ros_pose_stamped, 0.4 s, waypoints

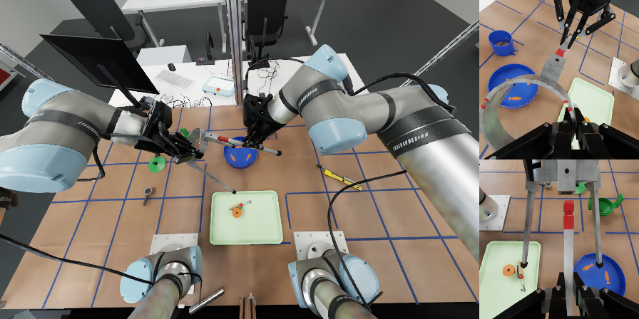R 442 -24 378, -2 52 -85, 100 3 0, 12. L 387 134 413, 1 -64 -77, -90 -34 28, 6. Camera 182 -19 813, 41 4 -91, -2 -100 -5
right_pose: {position: {x: 0.4418, y: -0.0238, z: 0.3785}, orientation: {x: -0.672, y: -0.688, z: -0.188, w: 0.196}}
right_gripper: {position: 0.0124}
left_pose: {position: {x: 0.3869, y: 0.1336, z: 0.4128}, orientation: {x: 0.799, y: -0.496, z: 0.182, w: 0.286}}
left_gripper: {position: 0.0060}

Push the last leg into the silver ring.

right_pose: {position: {x: 0.4395, y: -0.0207, z: 0.3812}, orientation: {x: -0.671, y: -0.693, z: -0.184, w: 0.192}}
right_gripper: {position: 0.0004}
left_pose: {position: {x: 0.3869, y: 0.1335, z: 0.4130}, orientation: {x: 0.799, y: -0.497, z: 0.182, w: 0.286}}
left_gripper: {position: 0.0000}
